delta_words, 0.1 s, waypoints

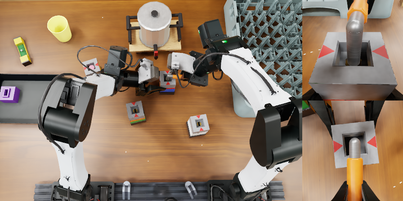R 101 782 332, -44 89 6, 9 -3 100, 15. L 31 838 337, 93 36 5, 5 1 -100, 52. Camera 898, -1 95 30, 100 1 0

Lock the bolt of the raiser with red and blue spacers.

R left 14 down 1 near 34 tipnear 3 cw 33 tipright 2 close 15 L down 2 near 1 tipnear 1 close 11
